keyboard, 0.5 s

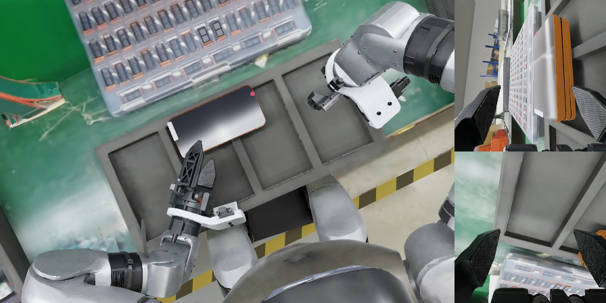R 139 647 135, -1 100 0, -74 0 -67, 82. L -70 648 17, 23 27 93, 12 94 -31, 81. Camera 741, -6 100 4, 100 6 0

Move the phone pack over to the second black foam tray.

L> d1 f13 w4 i1 q1
